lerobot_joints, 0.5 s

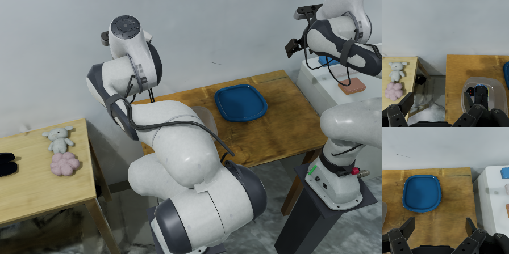R joints -2 -61 6 -164 4 125 2, 346 -285 368, 39 -2 -92, -4 -100 1, 87. L joints 5 -65 6 -162 1 126 7, 354 361 413, 50 0 -87, 2 -100 1, 87. Camera -513 416 1164, 61 -19 -77, -30 -95 0
{"right_j1.pos": -1.9, "right_j2.pos": -61.4, "right_j3.pos": 6.0, "right_j4.pos": -163.5, "right_j5.pos": 4.0, "right_j6.pos": 124.6, "right_j7.pos": 2.2, "right_grip.pos": 99, "left_j1.pos": 4.9, "left_j2.pos": -64.5, "left_j3.pos": 5.5, "left_j4.pos": -161.6, "left_j5.pos": 1.1, "left_j6.pos": 126.4, "left_j7.pos": 6.9, "left_grip.pos": 99}

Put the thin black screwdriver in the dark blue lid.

{"right_j1.pos": 1.9, "right_j2.pos": -54.2, "right_j3.pos": 16.5, "right_j4.pos": -162.6, "right_j5.pos": 9.7, "right_j6.pos": 127.5, "right_j7.pos": 14.1, "right_grip.pos": 100, "left_j1.pos": 4.9, "left_j2.pos": -64.5, "left_j3.pos": 5.5, "left_j4.pos": -161.6, "left_j5.pos": 1.1, "left_j6.pos": 126.4, "left_j7.pos": 6.9, "left_grip.pos": 100}
